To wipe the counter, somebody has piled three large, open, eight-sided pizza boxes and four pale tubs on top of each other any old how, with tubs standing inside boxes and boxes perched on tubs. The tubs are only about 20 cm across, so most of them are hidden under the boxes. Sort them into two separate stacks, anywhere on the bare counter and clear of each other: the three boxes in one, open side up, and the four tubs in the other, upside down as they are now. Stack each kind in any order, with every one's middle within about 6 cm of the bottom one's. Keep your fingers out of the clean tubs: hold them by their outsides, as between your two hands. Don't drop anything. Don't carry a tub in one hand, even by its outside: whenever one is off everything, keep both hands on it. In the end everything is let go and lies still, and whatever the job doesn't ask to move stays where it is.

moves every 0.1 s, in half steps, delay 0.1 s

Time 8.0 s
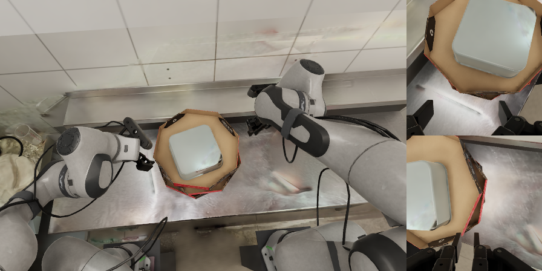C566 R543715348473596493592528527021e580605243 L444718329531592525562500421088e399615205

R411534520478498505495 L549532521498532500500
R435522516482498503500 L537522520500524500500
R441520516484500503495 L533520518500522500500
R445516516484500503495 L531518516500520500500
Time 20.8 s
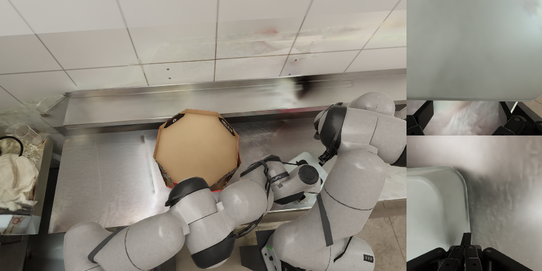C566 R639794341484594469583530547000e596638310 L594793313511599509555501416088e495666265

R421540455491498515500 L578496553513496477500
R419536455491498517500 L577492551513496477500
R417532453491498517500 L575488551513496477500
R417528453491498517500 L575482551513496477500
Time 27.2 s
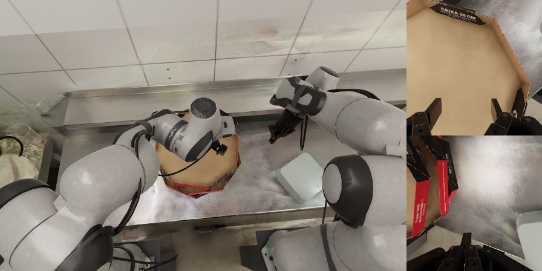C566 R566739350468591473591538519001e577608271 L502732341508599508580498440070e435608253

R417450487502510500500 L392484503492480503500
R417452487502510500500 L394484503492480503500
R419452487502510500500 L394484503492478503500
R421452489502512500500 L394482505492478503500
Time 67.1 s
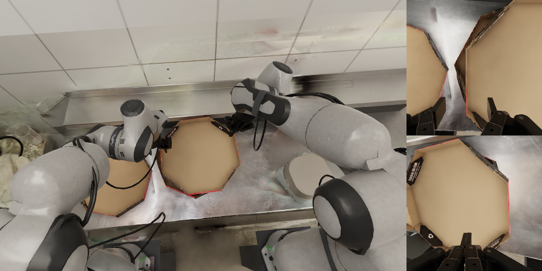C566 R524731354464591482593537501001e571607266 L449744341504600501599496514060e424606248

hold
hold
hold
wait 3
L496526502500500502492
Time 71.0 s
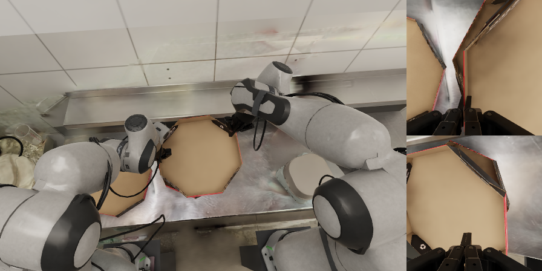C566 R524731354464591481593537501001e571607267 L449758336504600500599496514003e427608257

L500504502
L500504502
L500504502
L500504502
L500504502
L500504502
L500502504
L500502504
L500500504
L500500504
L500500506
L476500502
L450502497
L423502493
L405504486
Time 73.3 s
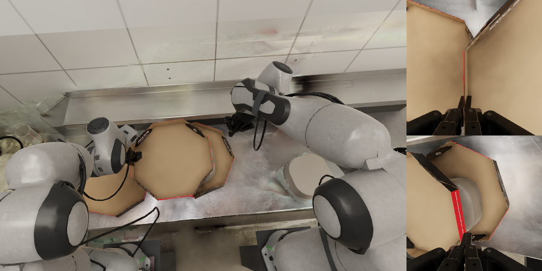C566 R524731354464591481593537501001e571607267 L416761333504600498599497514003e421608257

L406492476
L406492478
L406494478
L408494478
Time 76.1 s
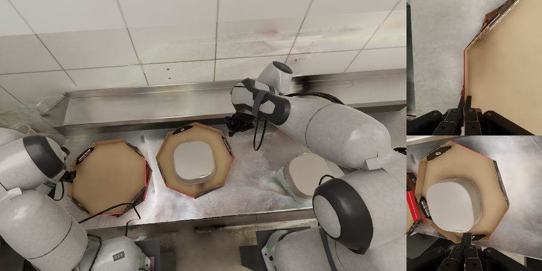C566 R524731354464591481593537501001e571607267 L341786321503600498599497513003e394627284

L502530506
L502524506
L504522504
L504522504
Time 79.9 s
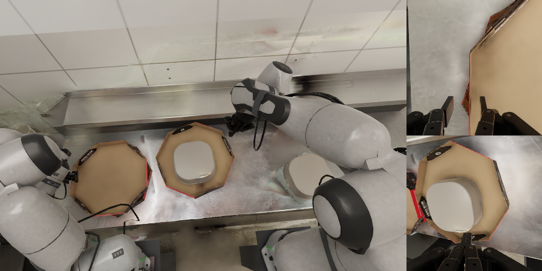C566 R524731354464591481593537501001e571607267 L339790323503600501599497512040e391630286

R498510498 L556432502502530498500
R496516496 L578452505502542498504
R494522494 L587466506504550498505
R492526493 L589476508504554498507
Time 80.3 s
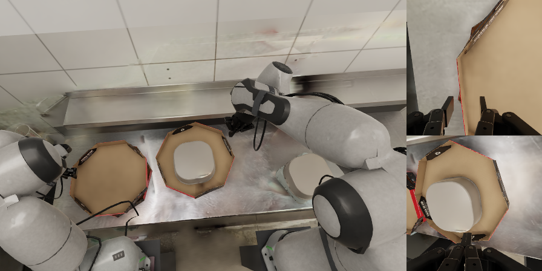C566 R524731354464591481593537501001e571608267 L344781325503600502600497499041e396623280

R490528493 L587478512506556498500
R488528495 L583480515508558499505
R488530499 L583480517508558499500
R486532499 L583480515510558499505
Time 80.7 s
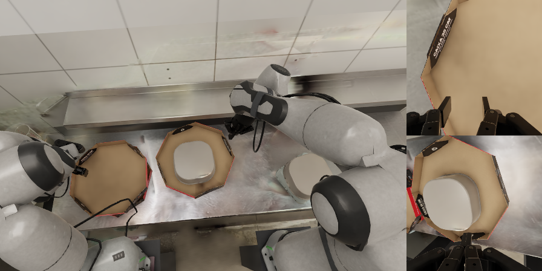C566 R524734352465591479593536501001e570608268 L357778328505600504596496472048e400619276

R484532499 L583480515510556497500
R482532499504500504500 L585480513510556497505
R480532499 L585480513510556497500
R480534499504500504500 L589480514510554497506
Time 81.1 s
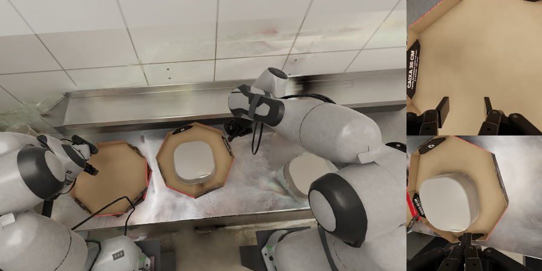C566 R524737351466591478593536501001e570608270 L370776332508599506584496446053e403617273

R480536499506502504500 L591480514510552495500
R480536499506502504500 L593480514510550495505
R480536497506502504500 L593482514510548493500
R482534497504502504500 L595482512510546493506
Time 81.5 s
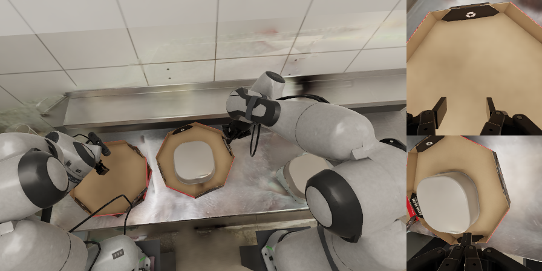C566 R522741350465591478593536502001e569609272 L384774335512599507567497425059e406615271

R482534497 L595482510507544492500
R482534497506502504500 L597482506507542492507
R480534497506502502500 L596482504505540490500
R480534497506502502500 L598482502505536490506
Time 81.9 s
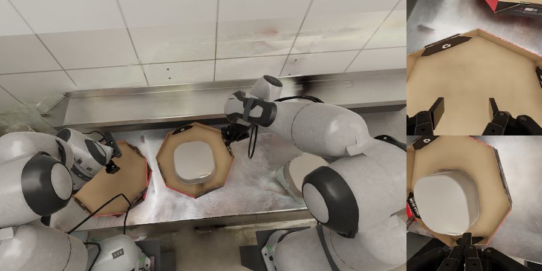C566 R521745349465591478593536502001e568610273 L398772338517598508548499412066e409614270

R480534497 L598480502503534490500
R482534497504502504500 L598480502503532490505
R484536497504502504500 L600480500503530488500
R484536497506502504500 L602482499503526488506
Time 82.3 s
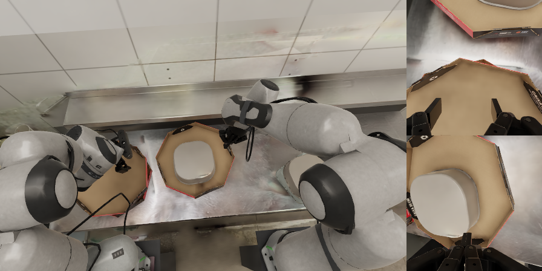C566 R520748348466591478593536503001e567610275 L410770339521597507534499406070e412613269

R484536497506502502500 L604482497503524488500
R484536497506502502500 L604482497503522490506
R484534497 L606480495503520490500
R484534497506502502500 L604480495503516490506
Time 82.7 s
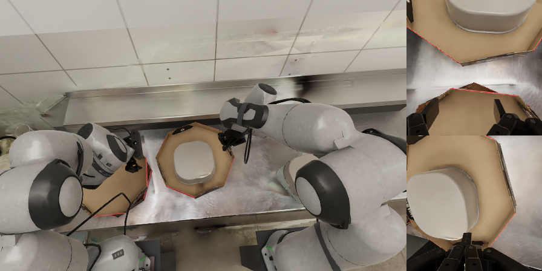C566 R519753347466591478593536503001e566612278 L426768340528596505521499402078e415612268

R484534497 L604480493501514488500
R486528499 L574484493501510492500
R486526499 L566484494501508492500
R488524499 L560486496501506492500
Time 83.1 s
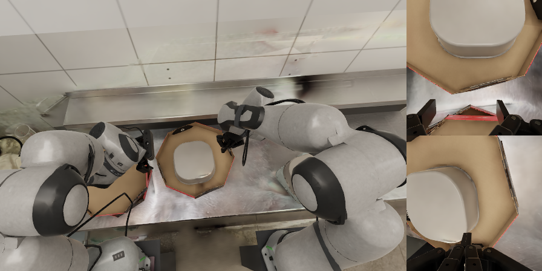C566 R518756346466591478593536504001e565612280 L439766340532595504514500401083e418612268

R488522499 L560486496501504492500
R490520501 L552488497502504494500
R490518501 L548488499502502494505
R490516501 L542488501502502494505
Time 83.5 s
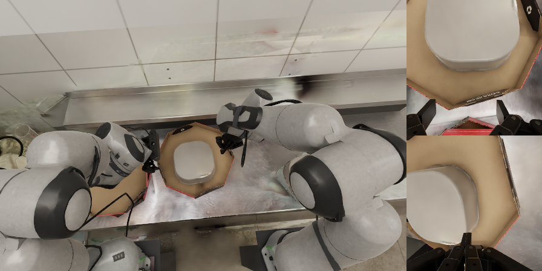C566 R517758346466591478593536504001e564613281 L445766339534594504512500401083e420612267

R490516501 L538488502502502494505
R490514501 L534488504
R492514501 L532488504
R492514501 L532488504
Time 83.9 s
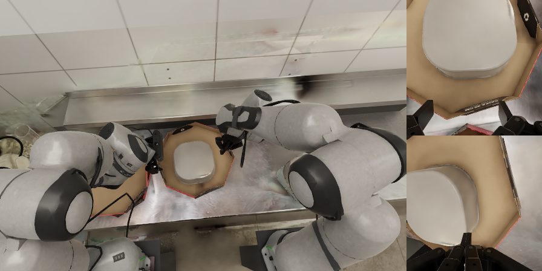C566 R517759346466591478593536504001e564613281 L449765338535594504511500401088e421611267

R492514501504502502500 L534488504
R492514501 L530490504
R492512501 L524490504
R492510503506502502500 L518490505
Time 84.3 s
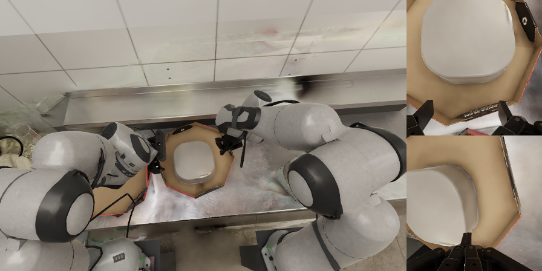C566 R517760345466591477593536504001e564614282 L452765338536593503509500400088e421611267

R490510505506502502500 L514492505
R490508505506502502500 L514492505
R494508500 L514492505
R498506498 L512492503
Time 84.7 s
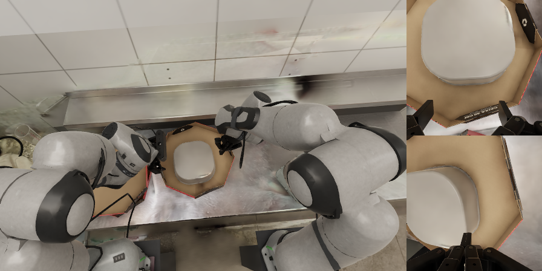C566 R516761346465591479593537504001e563614282 L453764339536593504510500400088e421611267

L508494501
L504496500
hold
hold
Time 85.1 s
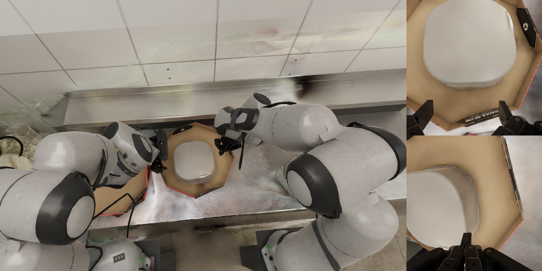C566 R516762345465591480593537504001e563614282 L454764339537593504510501401088e422611267

hold
hold
R499516508500496502500 L508518495498494500500
R497534514500490502500 L517536491498488504500
R497556516498490500500 L517560491499490510500
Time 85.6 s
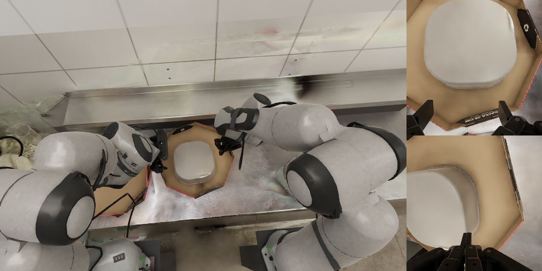C566 R516762345465591480593537505001e563614283 L455764339537593505512500401088e422611267

R495576518498492500500 L514582493499492514500
R495586516 L508596495497496516500
R493592514 L500604498497500514500
R493586514 L494600504497500514500
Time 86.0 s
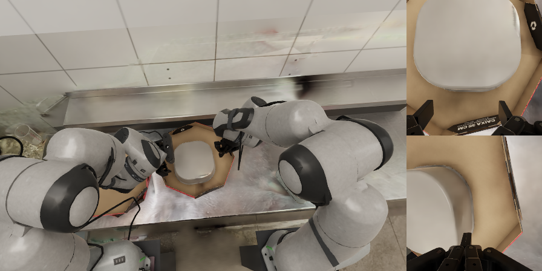C566 R516769346466592479593536509001e561618288 L457770337532594506517500401088e422614272

R493578514 L493596510499500512500
R487552515 L501572514501502508500
R479530513 L511550515500502506500
R473514512 L517534517
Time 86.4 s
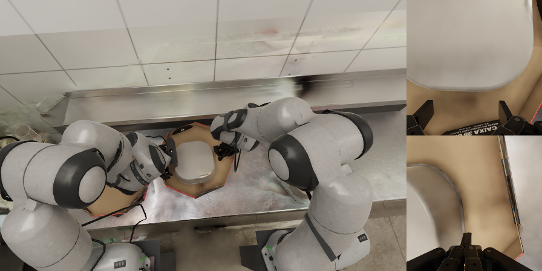C566 R515781346467592478593536509001e558624297 L458781336527596504518499402088e422620283

R469504510 L517524517
R470500506 L517518515
R470498504 L515516511
R464496498 L523514511
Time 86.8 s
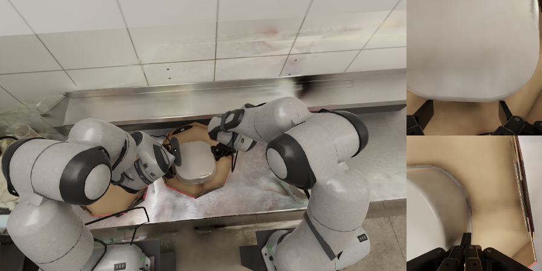C566 R512782346466591478592537510001e558625298 L461782338527596504518499402088e424622285

R449490493 L539510510
R431486486 L555506511
R412480478 L573502511
R414480475 L573500509502506500500
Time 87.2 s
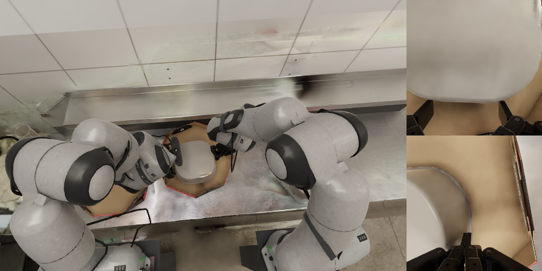C566 R512782347467592480593536510000e557625298 L461782338525597505520500402088e426622285

R416480471494500502500 L575500509502508498500
R418462469492498505500 L575484507502508496500
R420444469492498505500 L575466507500510496500
R420414469492498505500 L573434507500510496500
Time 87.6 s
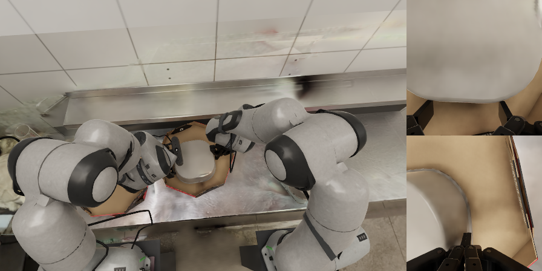C566 R511782348467593482593535509000e557625297 L460782338523597505521500402088e427621284

R422386467492496505500 L571404508500510496500
R425364463490496507500 L570382504500510494500
R425382457488496507500 L572404497500510494500
R427380455488496507500 L572400493500510496500
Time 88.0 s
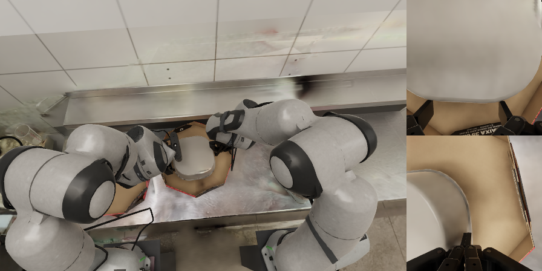C566 R511773350467593483593534509000e558621292 L460773340524597506521500402088e428616276

R429410450488496505500 L572432491500510496500
R429432452488496505500 L572454493498510496500
R429450454486496503500 L572474493498510496500
R429462456486496503500 L572486495498510496500
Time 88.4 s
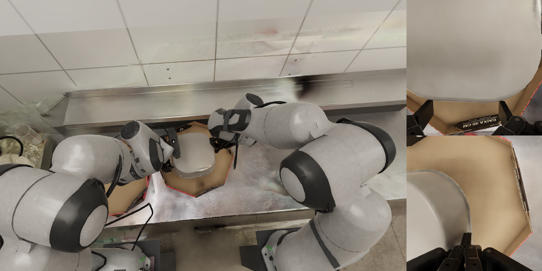C566 R511764349467593484593535509000e561616285 L460764340524597506521501402088e428611266

R429466458486496503500 L572492497498510496500
R427468461488496505500 L572492501500510496500
R427466463488496505500 L572492501500510496500
R427466463488496505500 L572492501500510496500
R451458459488496505500 L594482500500510496500
R475448457488496505500 L616472499500510496500
R501444454488496505500 L642466497500510496500
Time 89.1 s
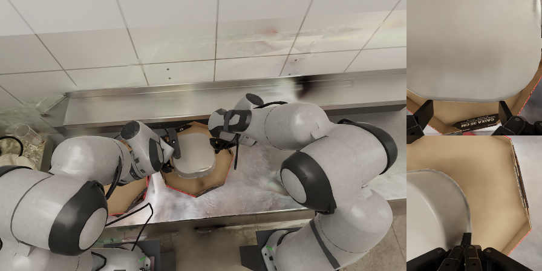C566 R512764348467593483593535509000e561615284 L461763339524597506521501402088e429611265

R519442455490494505500 L660464496500510496500
R501448458490494507500 L642470499500510496500
R505452458490494507500 L644476497500510496500
R509456455490494507500 L648478497500510496500
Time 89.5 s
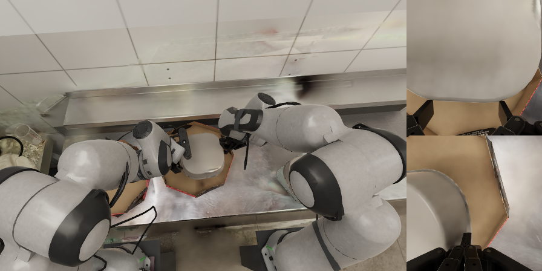C566 R522761347467593482594534508000e565613281 L471760338523597506520501402088e431610263

R519458455490492507500 L660480498500508496500
R501460460490494507500 L642484501500508494500
R505460460490494507500 L646486501500508494500
R509462459492494506500 L650490502500508494500
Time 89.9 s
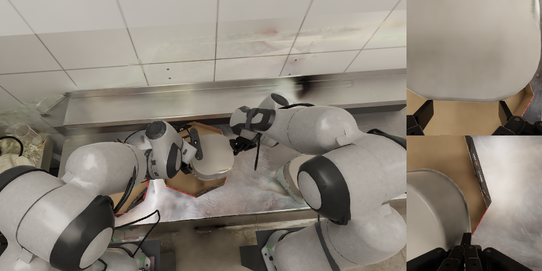C566 R533760345467593482594534507000e568611278 L482758336523597505520501402088e433610262

R521464459492492506500 L662490502500508494500
R504464462490492507500 L644494503500508494500
R508464461490492507500 L648496503500508494500
R510464461490494507500 L653498504500508494500
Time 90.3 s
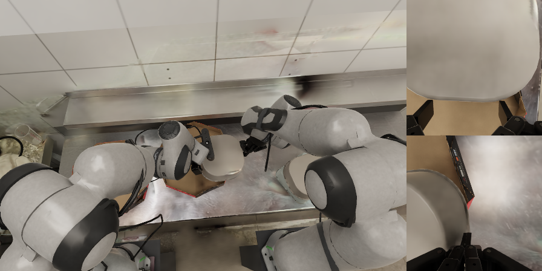C566 R543760343468593483594534508000e571610276 L492756335523597505520500402088e436611262

R521464459490494507500 L665498504500508494500
R502464462491494509500 L645500505502508494500
R504464462491494509500 L647502505502508494500
R506464462491494509500 L651502504502506494500
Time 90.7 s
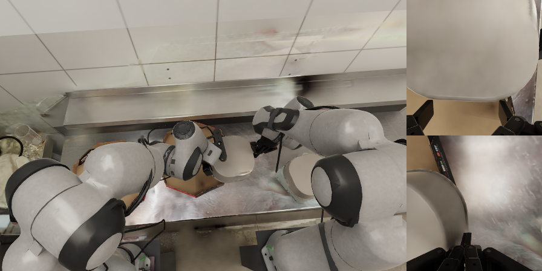C566 R554760342468593483594533508000e574610275 L503755334523597504519500402088e438612264

R516464461491494509500 L663502504502506494500
R498464464491494509500 L643504507502506494500
R500466462491494509500 L649504507501508492500
R502466462491492509500 L651506504504508494500
